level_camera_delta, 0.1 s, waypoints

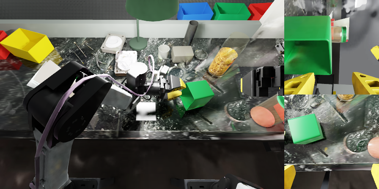R 320 293 194, 0 88 47, 100 1 -1, 94. L 147 441 276, 100 7 -3, 7 -100 1, 45. Camera 553, 0 87 50, 100 0 0

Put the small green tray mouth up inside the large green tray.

R500500500501500500501 L524506503498497501501
